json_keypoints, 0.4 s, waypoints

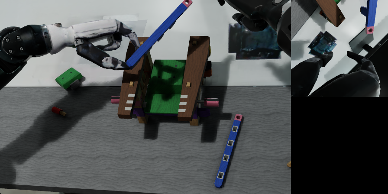R 524 -148 247, 57 25 -79, 49 66 57, 26, tips 3 89 173, 5 138 185, -7 91 119, -28 92 121, -46 95 119. L 471 32 178, -43 -73 -53, 78 -60 20, 24, tips 14 104 164, 16 153 170, 22 103 108, 41 105 108, 58 110 105. Camera -27 -184 720, 58 25 -77, 16 -97 -19
{"right": {"points": [455.5, -177.7, 340.8, 512.3, -162.7, 233.7, 534.8, -132.7, 259.5], "thumb": [2.6, 89.1, 172.7], "index": [4.9, 138.3, 185.0], "middle": [-7.4, 90.6, 119.1], "ring": [-27.5, 92.3, 121.5], "little": [-45.9, 95.0, 119.3]}, "left": {"points": [522.7, 120.1, 241.1, 487.9, 18.9, 182.4, 453.6, 45.4, 173.7], "thumb": [13.7, 104.3, 163.6], "index": [16.1, 153.4, 169.9], "middle": [21.7, 102.8, 107.9], "ring": [41.3, 105.4, 108.4], "little": [57.9, 109.9, 104.6]}}

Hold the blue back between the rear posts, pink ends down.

{"right": {"points": [371.5, -18.4, 323.4, 453.4, -37.2, 234.0, 475.6, -0.5, 261.0], "thumb": [2.5, 89.7, 172.6], "index": [4.9, 138.0, 184.9], "middle": [-7.3, 90.6, 119.1]}, "left": {"points": [522.9, 120.2, 241.1, 478.7, 26.4, 180.0, 463.1, 38.4, 176.0], "thumb": [13.7, 104.1, 163.7], "index": [16.1, 153.2, 169.9]}}
